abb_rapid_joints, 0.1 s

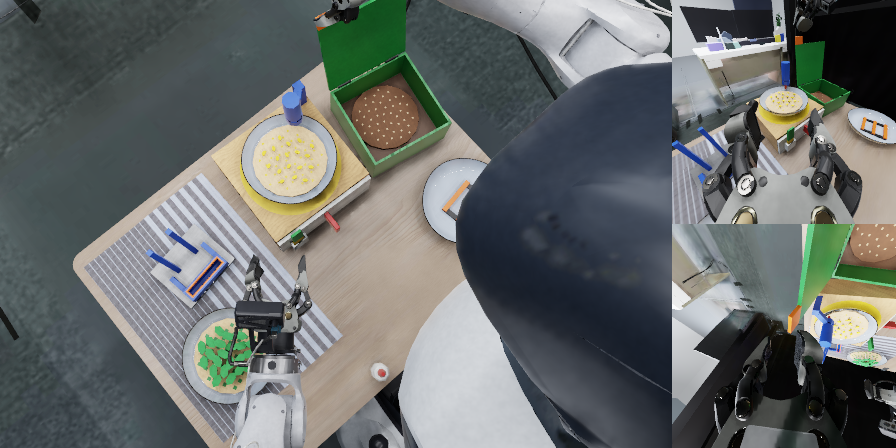R joints -20 -59 41 -74 133 51 -74, 592 -191 313, 38 19 -91, -92 17 -35, 33. L joints 88 -35 -36 -105 56 8 35, 330 122 232, 75 -67 0, -67 -75 0, 63. Camera 176 135 1134, 15 -13 -98, -65 -76 0
T_ROB_R: MoveAbsJ [-20.0,-59.4,41.1,-73.7,132.9,50.9,-74.2], vmax, fine, tool0;
T_ROB_R: g_MoveTo 33.2;
T_ROB_L: MoveAbsJ [87.6,-34.9,-36.4,-105.1,56.3,8.4,35.2], vmax, fine, tool0;
T_ROB_L: g_MoveTo 63.0;

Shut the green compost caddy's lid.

T_ROB_R: MoveAbsJ [-16.9,-58.4,36.7,-71.3,134.2,50.2,-71.8], vmax, fine, tool0;
T_ROB_R: g_MoveTo 32.4;
T_ROB_L: g_MoveTo 63.8;
